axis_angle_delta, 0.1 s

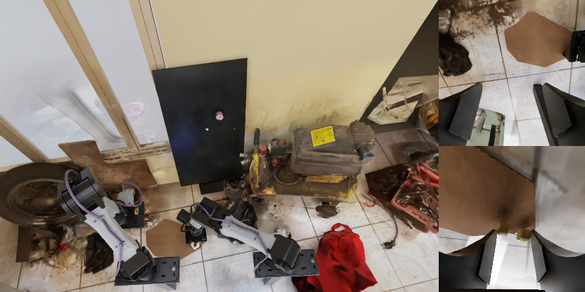R 186 116 28, -2 16 -99, 8 -98 -16, 50. L 216 354 323, 41 -1 -91, -1 -100 1, 87. Camera -148 -25 1443, 54 -1 -84, -5 -100 -2

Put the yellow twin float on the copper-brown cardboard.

right position: 1.0 1.3 1.1; rotation: 0.83 -0.56 0.00 1.9; gripper: 7.1
left position: 0.0 0.0 0.0; rotation: 0.18 -0.91 -0.37 0.1
